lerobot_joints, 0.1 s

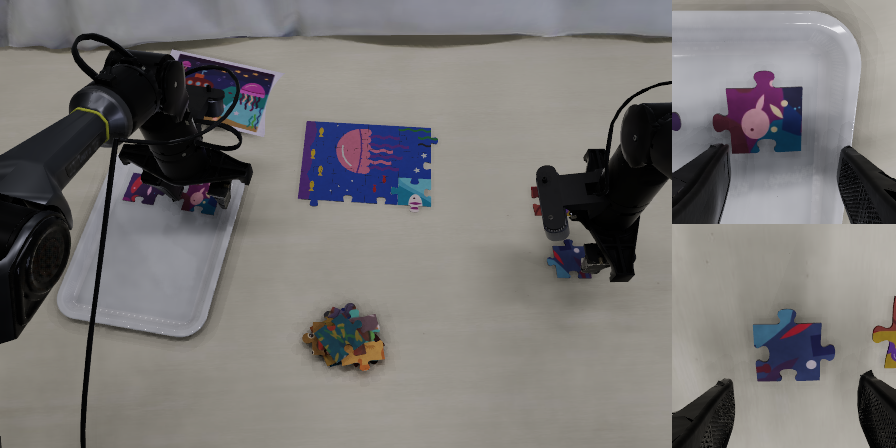R joints -20 111 -70 -2 53 -88, 354 -308 58, 0 -3 -100, 100 0 0, 63. L joints -16 129 -96 -6 62 1, 425 183 44, 0 -5 -100, -21 -98 5, 61. Camera 4 -1 754, 47 0 -88, 1 -100 0
{"right_j1.pos": -19.8, "right_j2.pos": 111.3, "right_j3.pos": -70.2, "right_j4.pos": -1.8, "right_j5.pos": 53.3, "right_j6.pos": -88.3, "right_grip.pos": 63, "left_j1.pos": -15.5, "left_j2.pos": 128.6, "left_j3.pos": -95.9, "left_j4.pos": -5.8, "left_j5.pos": 62.5, "left_j6.pos": 1.0, "left_grip.pos": 61}

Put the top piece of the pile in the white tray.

{"right_j1.pos": -19.8, "right_j2.pos": 111.3, "right_j3.pos": -70.2, "right_j4.pos": -1.8, "right_j5.pos": 53.3, "right_j6.pos": -88.3, "right_grip.pos": 63, "left_j1.pos": -25.7, "left_j2.pos": 120.8, "left_j3.pos": -85.0, "left_j4.pos": -4.8, "left_j5.pos": 59.1, "left_j6.pos": 2.7, "left_grip.pos": 56}
